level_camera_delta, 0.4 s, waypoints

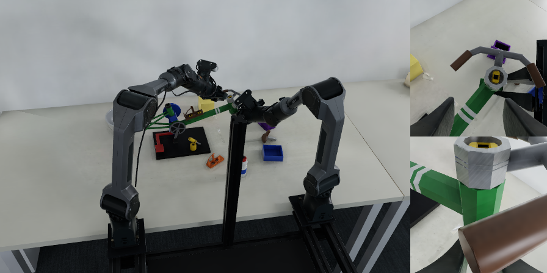R 133 871 1124, -48 53 69, 70 -25 67, 16. L 55 776 1110, 55 68 48, 75 -14 -65, 44. Camera 1000, 1 66 75, 100 -2 0

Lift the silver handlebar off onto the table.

R500500500500500500484 L520491499504514494504
